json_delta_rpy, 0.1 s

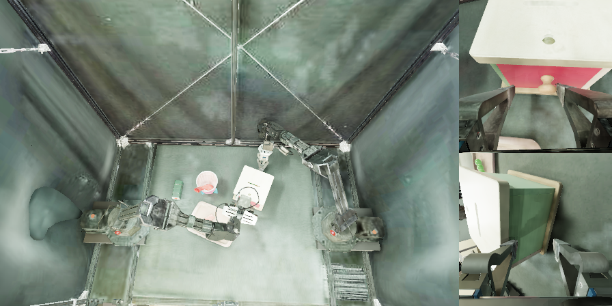R 265 -136 71, -71 11 -70, 69 -11 -71, 49. L 96 -54 60, 72 -23 -65, -31 -95 -2, 51. Camera -221 -1 1237, 44 1 -90, 3 -100 0

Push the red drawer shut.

{"right": {"position": {"x": 1.1, "y": -0.5, "z": 6.4}, "grip": 1.00}, "left": {"position": {"x": -9.5, "y": 6.0, "z": 0.5}, "rotation": {"roll": 0.4, "pitch": 1.4, "yaw": -0.1}}}
